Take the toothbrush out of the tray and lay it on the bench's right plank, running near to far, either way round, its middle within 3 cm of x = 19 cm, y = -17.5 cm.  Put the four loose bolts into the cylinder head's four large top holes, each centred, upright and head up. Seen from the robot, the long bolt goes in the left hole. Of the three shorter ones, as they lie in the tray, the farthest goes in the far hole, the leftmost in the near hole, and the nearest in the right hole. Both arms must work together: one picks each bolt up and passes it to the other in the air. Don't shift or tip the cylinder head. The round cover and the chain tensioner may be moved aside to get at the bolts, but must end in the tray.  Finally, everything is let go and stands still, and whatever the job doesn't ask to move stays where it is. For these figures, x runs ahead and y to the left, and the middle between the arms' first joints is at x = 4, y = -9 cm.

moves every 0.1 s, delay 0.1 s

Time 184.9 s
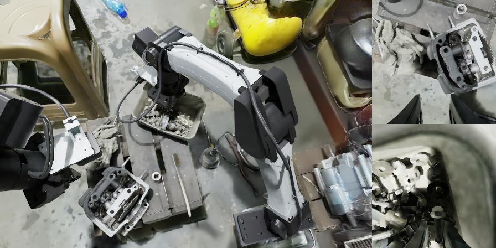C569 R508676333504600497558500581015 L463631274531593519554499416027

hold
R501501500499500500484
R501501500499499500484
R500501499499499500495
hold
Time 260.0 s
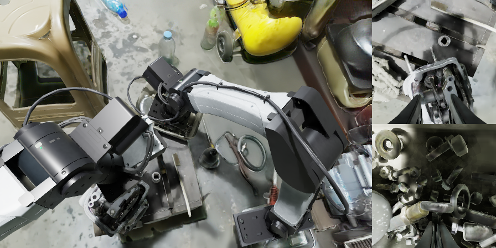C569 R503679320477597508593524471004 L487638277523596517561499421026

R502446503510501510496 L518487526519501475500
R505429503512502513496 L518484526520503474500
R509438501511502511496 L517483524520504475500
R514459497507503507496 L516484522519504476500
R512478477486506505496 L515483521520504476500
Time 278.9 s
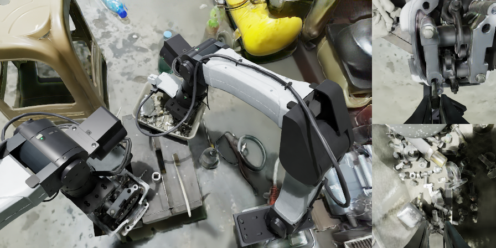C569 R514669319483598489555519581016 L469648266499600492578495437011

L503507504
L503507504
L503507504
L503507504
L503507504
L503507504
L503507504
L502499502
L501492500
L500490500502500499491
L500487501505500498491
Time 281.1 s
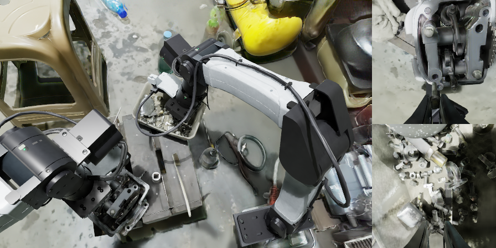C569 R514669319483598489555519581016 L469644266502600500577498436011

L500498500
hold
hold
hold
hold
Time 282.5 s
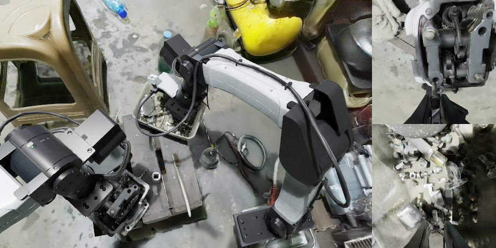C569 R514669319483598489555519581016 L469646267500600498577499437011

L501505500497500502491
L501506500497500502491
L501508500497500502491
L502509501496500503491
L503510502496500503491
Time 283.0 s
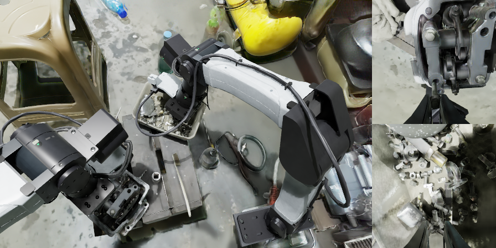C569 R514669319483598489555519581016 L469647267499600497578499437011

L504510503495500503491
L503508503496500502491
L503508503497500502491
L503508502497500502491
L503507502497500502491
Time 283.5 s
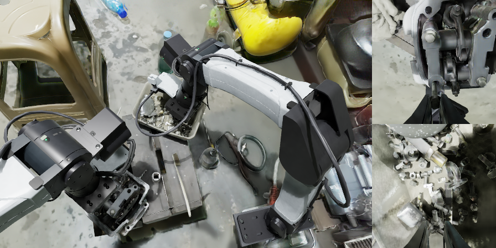C569 R514669319483598489555519581016 L469648267498600495578499437011

L503507502497500502491
L503507502
L503507502
L503507503
L502500501499500501491
L501493500
L500490500502500499491
L499488499504500497491
L498488498506500496491
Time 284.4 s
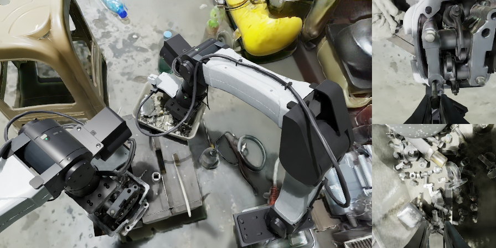C569 R514669319483598489555519581016 L469646267498600496578499437011

L497488498508500495491
L498495498505500497491
L499501500
L501503501
L501503501
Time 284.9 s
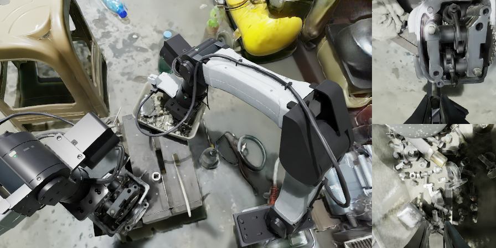C569 R514669319483598489555519581016 L468643266503600502578499437011

L501502501
L501502501
L501502501
L501502501
hold
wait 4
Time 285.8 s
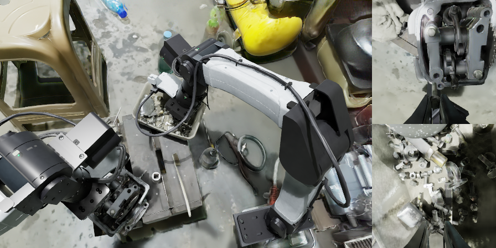C569 R514669319483598489555519581016 L468644266502600502578500437011

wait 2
L500502499499500501491
L501504498498501502491
L501506498498501502491
L501506498498501502491
L500503499
hold
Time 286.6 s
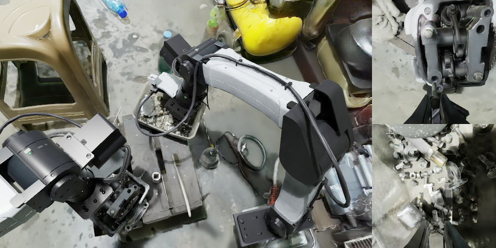C569 R514669319483598489555519581016 L469646266500600500577500436011

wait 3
L501501501
L502502503499500501491
L502502503
L502502502499500501491
L501500502
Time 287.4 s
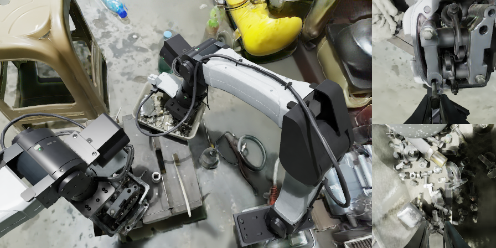C569 R514669319483598489555519581016 L469647266498600498577500436011

L501499502
L501500502500500500491
L501501501
L501502501499500501491
L501503501498500501491
L502504502
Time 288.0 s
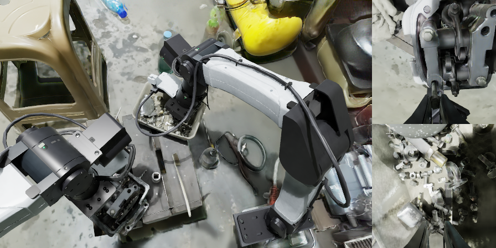C569 R514669319483598489555519581016 L469648266497600497577500436011

L503504504498500501491
L504503504498500501491
L504501504
L504499504
L503499504
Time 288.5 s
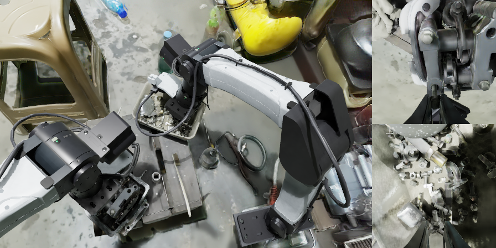C569 R514669319483598489555519581016 L469650266495600494577500436011

L503499504
L503499504
L503499504
L502499503
L502499503
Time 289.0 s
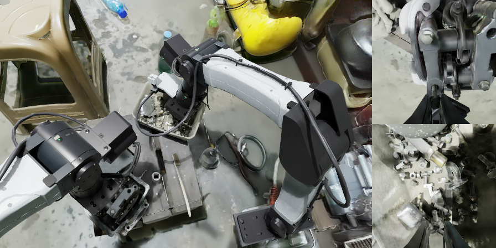C569 R514669319483598489555519581016 L469650266494600493577500436011

L502499503
L502499503
L502499503
L502499503
L503499502
L503499502
L502499502
L502499503
L502499503
L502499502
L502499502
L502499502
L502499502
L502499502
L502499502
L502499502
L502499502
L500499500505500496491
L498499497508500492491
L497501496512500488491
L497504495514500486491
L498509496512500488491
L498513496508500491491
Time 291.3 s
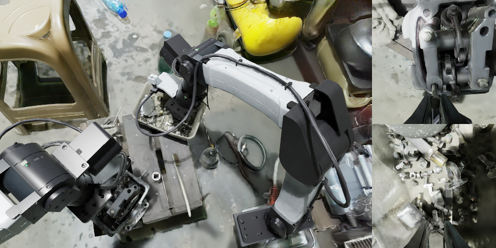C569 R514669319483598489555519581016 L469649265508599509577500436011

L499516497506500493491
L499515498503500496491
L499515499502500497491
L499515499
L499515499501500498491
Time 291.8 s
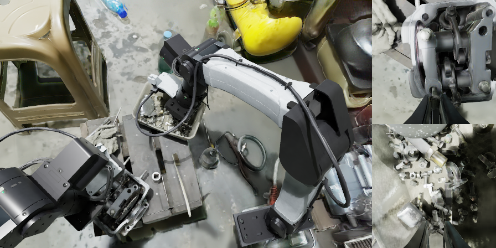C569 R514669319483598489555519581016 L468652265514598514576499435011

L499512499
L499510499
L499509499
L499509499
L499509499
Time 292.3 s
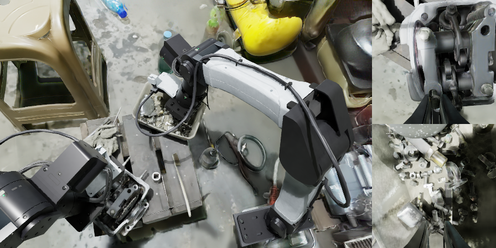C569 R514669319483598489555519581016 L468653265514598515576499435011

L499507499
L499504499
hold
hold
hold
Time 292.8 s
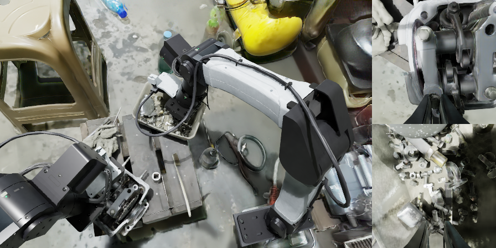C569 R514669319483598489555519581016 L468655265515598515576498435011

R500506499499500499495
R500511497498500498495
R500511497498500498500
R499515497497499497500
R499518496496499496500
R499521495495499496500
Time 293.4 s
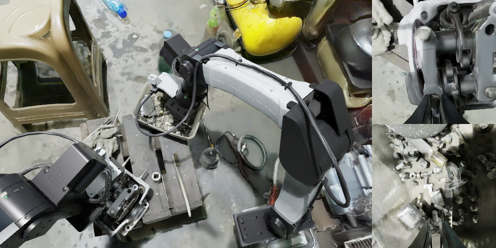C569 R513670319483598488555519581011 L468655265515598515576498435011

R499518496496499496500
R499515497497499497500
R498515497497499497500
R498514497497499497500
R498515497497499497500
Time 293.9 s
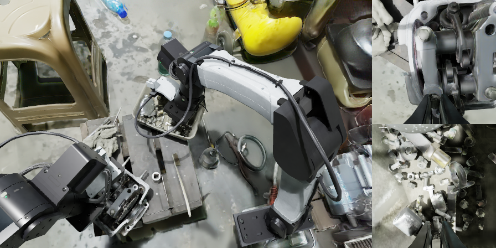C569 R514673318486598485555520581011 L468655265515598516576498435011

R498514498497499497500
R498512499498500498500
R498510499
R499509499
R499509499
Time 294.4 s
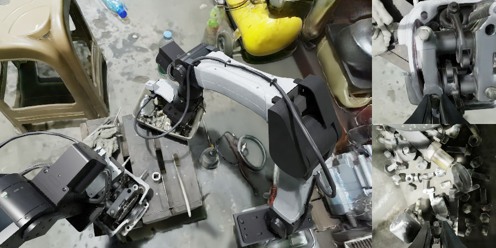C569 R513675318487598484555521581011 L468655265515598516576498435011

R499509499
R499509499
R499508499
R499505499
R499504499
R499504500
R500504500
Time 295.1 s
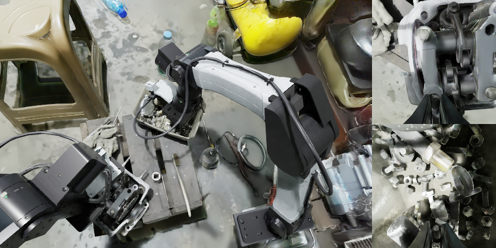C569 R513676317488598483555521581011 L468655265515598515576498435011

R500504500
R500504499
R500504499
R500504499500499499488
R500504499500499499488
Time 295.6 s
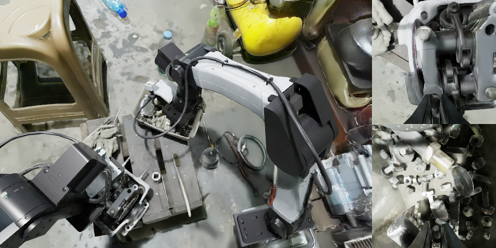C569 R513676318488598483555521581004 L468655265515598515576498435011

R500503498499499499495
R500503498499499500496
R500503498
R500503498
R500503498
R500503498
R500503498
R500503498
R500503498
R500503498
R500503498
R499498500501500501496 L499500500499500500517
R498492502502500502496 L499500500500500500517
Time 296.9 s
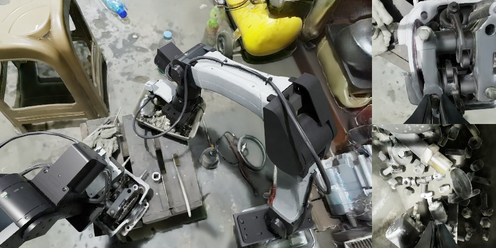C569 R513676318488598483555521581004 L468655265515598516576498436013

R498484503504500504496 L499500500500500500513
R498476505506500505496 L499501497
R499462507509501508496 L495496492496500503500
R501449508512501511496 L491491488495500505500
R504450507511502510496 L503478499500500499500
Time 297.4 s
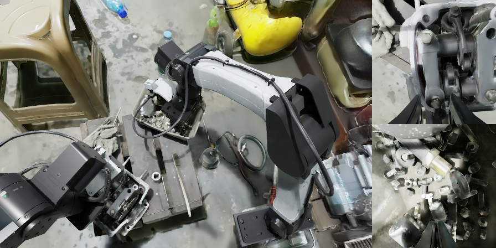C569 R512671319484598488554519582004 L468654264515598515577498436026

R508461504508502507496 L518466514506501491500
R502474493495513508496 L524467524512502485500
R496479483483524511496 L525474526515504481500
R492478479477532511496 L523480527517506480500
R491476479474536510496 L523481528519507479500
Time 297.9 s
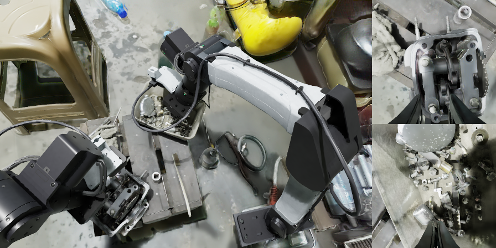C569 R510663318472595487564528571004 L474645271530592526575495434026

R490475480473538508496 L524482529520508479500
R490474482472539507496 L526480530521509478500
R490473483470539506496 L526477531523509478500
R490473483469538505496 L527473532525509478500
R491473483467537503496 L527470532527508477500
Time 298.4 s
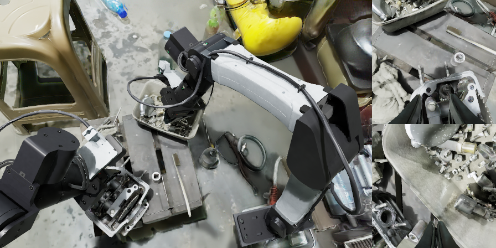C569 R505659312458586472584549524004 L480642280552575542568493427026

R491474483466536502496 L526467532528508477500
R491475483465534500496 L525465531529507477500
R491476483464533499496 L524461531530507477500
R492477483462532498496 L519474528524504481500
R492478483461531497496 L514489525519502485500
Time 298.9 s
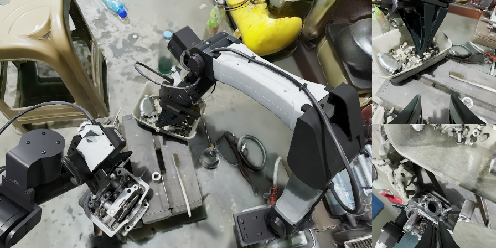C569 R500653307445573461583546470004 L486638290569547555563499422026

R491480484460529496496 L515502521511501490500
R490481486460528496496 L518507517507501493500
R492488487460527492496 L520505515505502494500
R495495486460526488496 L519505512503501495500
R498496490470518490496 L516505507502501496500
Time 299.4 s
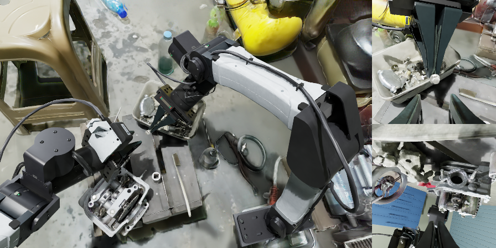C569 R496651302436558451568515429004 L491645297571541556562500422026

R501495494481512494496 L513503505501501497500
R502492496490507499496 L509500504
R503491497494504500496 L507499504
R503491497496502501496 L506497503
R503490498498502502496 L505496502
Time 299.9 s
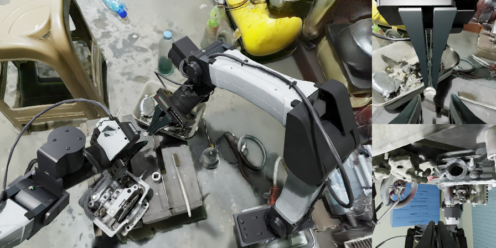C569 R496652301434555448562500421004 L493647297572541555561499421026

R503491498 L505496501
R503492497 L505497501
R502493498 L504498501
R502493499 L501499502
R501497500
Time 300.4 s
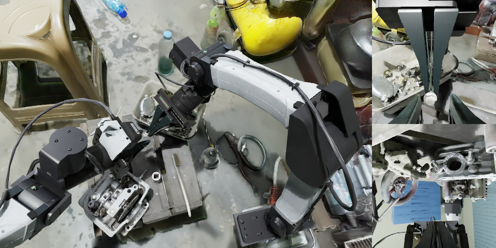C569 R496650300433553448561500421004 L494647298573539556561499421026

hold
hold
hold
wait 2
L500501500499500501474
L500501500499500501474
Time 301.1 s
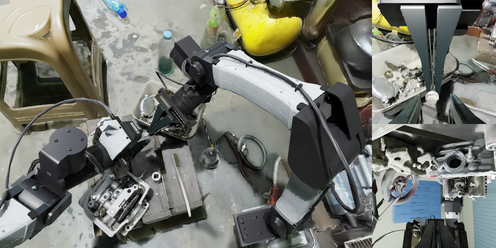C569 R496649300433553448561500421004 L494646298573539557562499421010

L500500499499500500491
L501500499499501500494
L501500499499501500494
L501500499499500500494
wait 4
R500500500500500500514
R500501500500500500512
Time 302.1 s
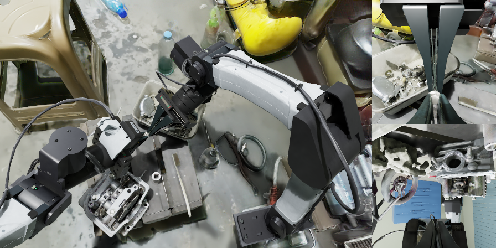C569 R496649300433553448561500421006 L494647298573539556562498421008

R500501500500500500509
L500497501
L500495502
L500495502
L500495502
L500496502
R510497498496500496500 L486516486490499510494
R519494497492500493500 L471538470477497521494
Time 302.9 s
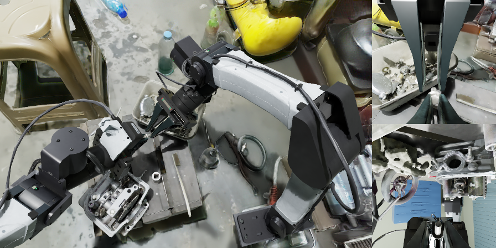C569 R497649300433553448561500421015 L494648297572542555562497421008

R526489502492499494500 L466534461472496529494
R527486509494499495500 L466525458472497533494
R528485513496498497500 L472512457472499536494
R529485513497497497500 L473507455471500538494
R526485519502497500500 L473506454470500539494
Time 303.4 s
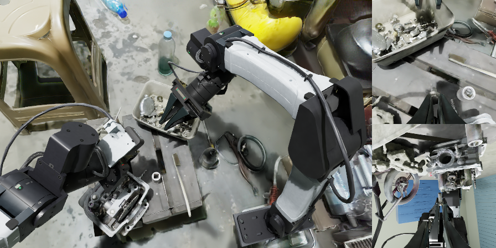C569 R506644306433552447559493419015 L489647287553574541565496424008

R523486526507497504500 L470510452468500541494
R515491517505496503500 L472512455468499540494
R509497506502496501500 L476507459470498537494
R504501497499496499500 L484506467475497531494
R501502495499497498500 L489506472480496526494
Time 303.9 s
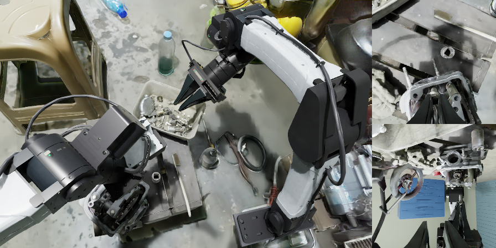C569 R512640314431552451559502419015 L490644278523596515564497423008

R501502496499497498500 L487513471484496522494
R500502496499498498500 L483517469486496518494
R500501497499498498500 L481515475490497514494
L482511483493497511494
L483510488494498510494
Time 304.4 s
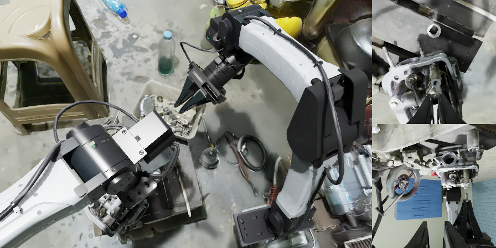C569 R512641313433553449561500421015 L490646272510599505566498424008

L484510489494498509494
L485509489494499509494
L486510490495499508494
L488508491495499507494
L491506493497500505494
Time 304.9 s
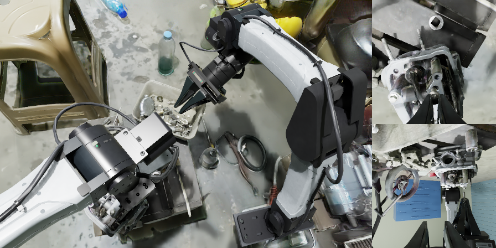C569 R512641313433553448561500421015 L488647270505600502567499426008

L495503496498500503494
L498502498
hold
hold
hold
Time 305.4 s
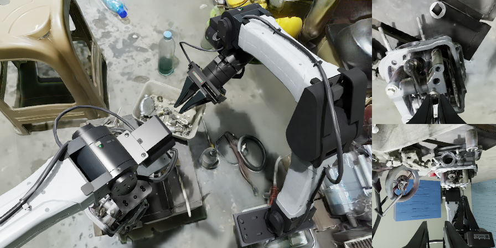C569 R512641313433553448561500421015 L487648269502600500567499426008

hold
L501502499
L501504498499501501494
L501505498
L502504499
L502502500
L502500501
L503500502
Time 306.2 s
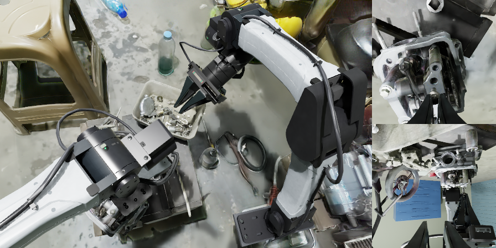C569 R512641313433553448561500421015 L486650268500600499566499425008

L502500502
L502500502
L502499502
L501499502
hold
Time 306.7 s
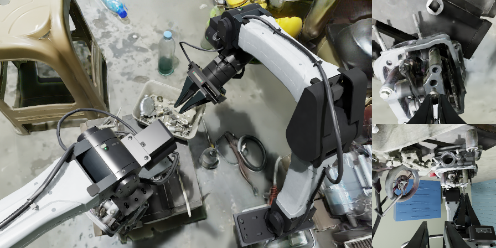C569 R512641313433553448561500421015 L487650268501600499566499425008

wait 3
L502500502499500500494
L504500504
L504501503
L503499502500500500494
L502498502
L502498502500500500494
